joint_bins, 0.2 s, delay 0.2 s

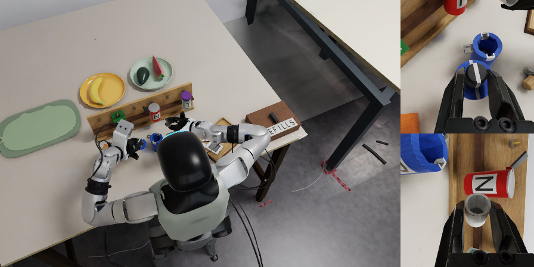R joints -45 -61 61 -28 -2 27 8, 339 -49 113, 72 56 -41, 47 3 88, 24. L joints -25 51 -4 -32 -50 70 -24, 296 79 121, 49 -65 -58, -79 -61 1, 22. Camera -331 101 1104, 49 -21 -84, -38 -93 1

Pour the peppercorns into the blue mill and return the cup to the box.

158 114 103 131 164 113 115 0 128 128 128 128 128 128 128 0
